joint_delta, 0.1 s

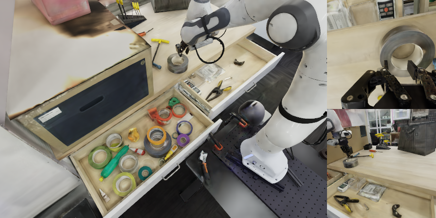R joints -6 17 -3 -118 1 146 0, 634 -95 96, 20 -3 -98, 17 98 1, 44. Camera 72 540 800, 41 -35 -84, -65 -76 0

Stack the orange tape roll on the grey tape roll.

R531434502414474506557501
